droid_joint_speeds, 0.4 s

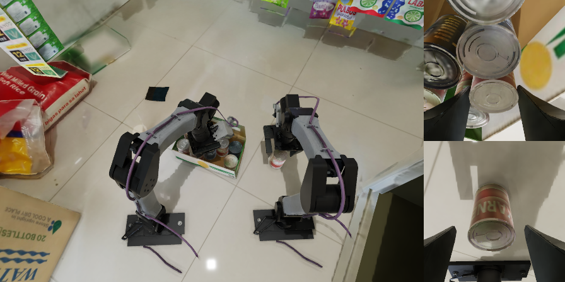R joints -2 81 56 -55 0 -2, 230 -239 80, 17 -1 -99, 0 -100 1, 82. L joints -33 97 73 -59 6 43, 259 70 84, 4 -16 -99, -97 -24 0, 53. Camera -158 19 900, 48 0 -88, -3 -100 -2

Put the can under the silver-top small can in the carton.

[0.00, 0.00, 0.00, 0.00, 0.00, 0.00, 0.05, 0.00, 0.00, 0.00, 0.00, 0.00, 0.00, 0.55]
